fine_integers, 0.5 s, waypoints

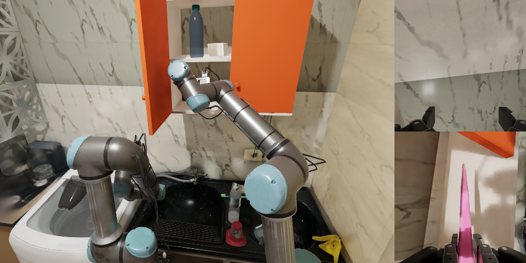R 469 149 730, 85 -11 -52, -53 -11 -84, 25. L 406 527 507, 84 24 48, -25 97 -5, 88. Camera -545 1 996, 90 14 -41, 15 -99 0
46892,14904,72980,-16862,16012,-10615,2455,40645,52695,50690,-1783,10559,2066,8760

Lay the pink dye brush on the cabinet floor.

49662,14223,71248,-16562,18058,-9774,27,40651,52703,50667,-1784,10556,2067,8760
